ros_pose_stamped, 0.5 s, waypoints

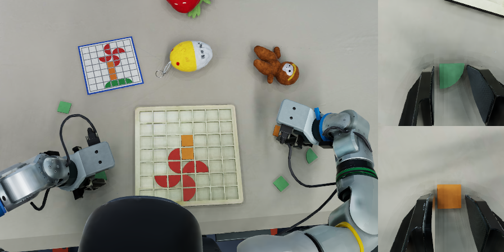R 279 -300 13, 30 41 -86, 90 -43 11, 33. L 223 95 12, 16 -45 -88, -96 -26 -4, 33. Camera 1 1 850, 34 -11 -93, -11 -99 7
right_pose: {position: {x: 0.2791, y: -0.2995, z: 0.0128}, orientation: {x: -0.807, y: -0.528, z: -0.247, w: 0.091}}
right_gripper: {position: 0.0334}
left_pose: {position: {x: 0.2231, y: 0.0953, z: 0.0119}, orientation: {x: 0.767, y: -0.591, z: 0.209, w: 0.135}}
left_gripper: {position: 0.0328}

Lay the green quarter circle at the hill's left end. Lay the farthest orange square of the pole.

right_pose: {position: {x: 0.2791, y: -0.2988, z: 0.0122}, orientation: {x: -0.809, y: -0.525, z: -0.247, w: 0.091}}
right_gripper: {position: 0.0199}
left_pose: {position: {x: 0.2226, y: 0.0948, z: 0.0119}, orientation: {x: 0.767, y: -0.591, z: 0.211, w: 0.134}}
left_gripper: {position: 0.0200}
